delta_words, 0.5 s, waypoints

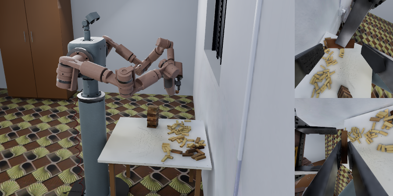R 162 578 1712, 24 69 68, 1 70 -71, 12. L 157 567 1746, 1 71 -71, -96 -19 -20, 82. Camera 946, 0 34 94, 100 0 0

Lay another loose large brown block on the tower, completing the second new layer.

R right 0 close 12 L right 4 down 6 near 3 tipaway 0 open 1
